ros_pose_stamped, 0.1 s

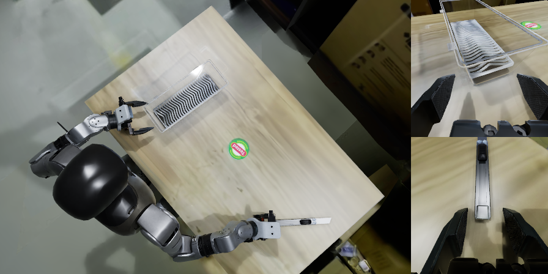R 168 -442 10, 47 -62 -63, -80 -61 1, 45. L 225 111 48, 71 -59 -38, -64 -77 0, 82. Camera 148 -177 1027, 13 9 -99, 57 -82 0
right_pose: {position: {x: 0.1678, y: -0.4424, z: 0.0103}, orientation: {x: 0.810, y: -0.398, z: 0.384, w: 0.195}}
right_gripper: {position: 0.0452}
left_pose: {position: {x: 0.2251, y: 0.1110, z: 0.0484}, orientation: {x: 0.782, y: -0.281, z: 0.522, w: 0.191}}
left_gripper: {position: 0.0822}

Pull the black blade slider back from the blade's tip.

right_pose: {position: {x: 0.1691, y: -0.4414, z: 0.0090}, orientation: {x: 0.810, y: -0.399, z: 0.386, w: 0.191}}
right_gripper: {position: 0.0008}
left_pose: {position: {x: 0.2199, y: 0.1144, z: 0.0566}, orientation: {x: 0.782, y: -0.281, z: 0.522, w: 0.190}}
left_gripper: {position: 0.0420}
